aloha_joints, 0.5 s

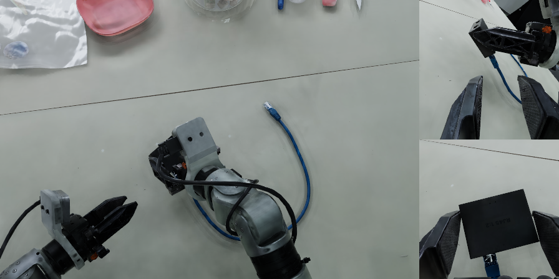R joints -46 -9 8 3 32 60 0, 396 -9 64, 69 50 -53, 47 -86 -20, 64. L joints -14 21 10 -15 -51 53 -26, 308 62 81, 63 -76 -16, -52 -57 64, 31. Camera 94 -49 746, 42 -3 -91, -8 -100 0
[-0.244, 0.373, 0.166, -0.266, -0.887, 0.918, -0.456, 0.36, -0.797, -0.153, 0.141, 0.049, 0.558, 1.048, 0.002, 0.75]

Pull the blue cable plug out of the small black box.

[-0.298, 0.239, 0.151, -0.195, -0.909, 0.902, -0.381, 0.35, -0.614, 0.044, 0.062, -0.189, 0.569, 0.956, -0.221, 0.28]
